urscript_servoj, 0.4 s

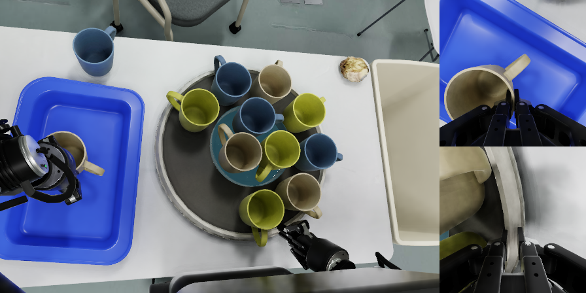R joints -13 -30 27 103 128 28 16, 131 -166 35, 40 31 -86, -80 -34 -49, 14. L joints -101 47 64 -106 -76 15 3, 251 323 124, 9 -10 -99, -89 -45 -3, 6. Camera 149 207 874, 21 -24 -95, 0 -97 24
servoj([-0.2259, -0.5205, 0.4687, 1.8023, 2.2404, 0.4845, 0.2753]) # right
rq_move(214) # right
servoj([-1.7651, 0.8129, 1.1091, -1.8561, -1.3273, 0.2559, 0.0529]) # left
rq_move(236) # left

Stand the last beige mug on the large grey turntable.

rq_move(215) # right
servoj([-1.8889, 0.7480, 1.1589, -1.8451, -1.0379, 0.1715, 0.2416]) # left
rq_move(255) # left
